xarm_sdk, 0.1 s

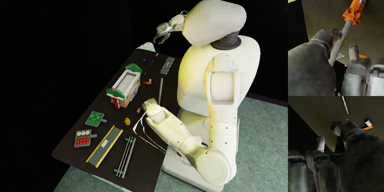R 430 -399 217, 34 17 -93, -85 -38 -38, 23, tips -31 -81 198, -27 -107 197, -15 -76 100, 4 -80 92, 22 -87 79. L 261 130 94, -23 -44 -87, 88 -48 1, 25, tips -33 87 194, -32 119 193, -12 79 98, 5 80 91, 24 86 80. Camera 148 690 863, 22 -61 -76, -94 -34 0
right.set_servo_cartesian([430.0, -398.8, 216.5, -157.9, 0.7, -65.7])
right.set_gripper_position(202)
right.move_thumb(-30.7, -81.1, 197.9)
right.move_index(-26.8, -107.1, 197.2)
right.move_middle(-15.5, -75.8, 99.6)
right.move_ring(3.7, -80.2, 92.2)
right.move_little(22.1, -87.1, 79.2)
left.set_servo_cartesian([260.8, 130.5, 94.3, 179.2, 29.8, 61.2])
left.set_gripper_position(224)
left.move_thumb(-33.1, 87.3, 193.8)
left.move_index(-31.5, 118.8, 192.8)
left.move_middle(-12.2, 79.2, 97.7)
left.move_ring(5.3, 80.2, 91.3)
left.move_little(24.5, 85.7, 80.5)

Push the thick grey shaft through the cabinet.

right.set_servo_cartesian([429.8, -398.7, 216.4, -157.9, 0.7, -65.7])
right.set_gripper_position(224)
right.move_index(-26.5, -106.3, 196.7)
right.move_little(22.0, -87.3, 79.1)
left.set_servo_cartesian([259.8, 130.2, 90.0, 179.2, 29.8, 61.3])
left.set_gripper_position(235)
left.move_thumb(-33.0, 87.5, 193.7)
left.move_index(-31.4, 118.2, 192.6)
left.move_middle(-12.3, 79.3, 97.6)
left.move_ring(5.3, 80.3, 91.1)
